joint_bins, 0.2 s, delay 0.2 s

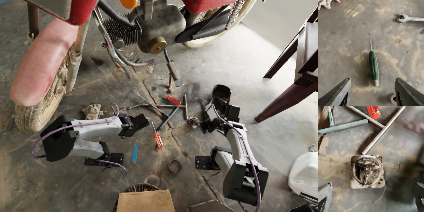R joints -13 50 21 -30 -35 -41, 221 -242 108, 55 46 -70, 63 -78 -2, 90. L joints -56 72 33 -47 -38 -83, 188 200 89, 54 31 -78, 49 -87 -1, 48. Camera -186 1 908, 52 1 -85, 3 -100 1

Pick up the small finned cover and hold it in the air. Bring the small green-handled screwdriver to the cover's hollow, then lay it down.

128 130 124 133 125 126 255 125 135 128 130 128 121 136
